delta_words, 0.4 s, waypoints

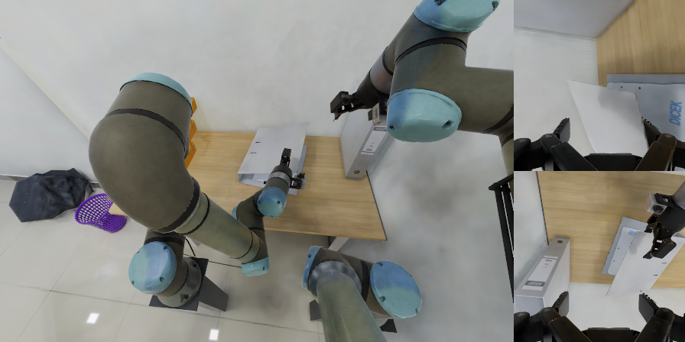R 251 335 460, 2 87 49, -100 -1 5, 88. L 96 602 535, 26 42 87, -12 91 -40, 88. Camera 771, -4 77 63, 100 5 0

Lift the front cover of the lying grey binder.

L left 54 up 104 away 14 tipaway 1
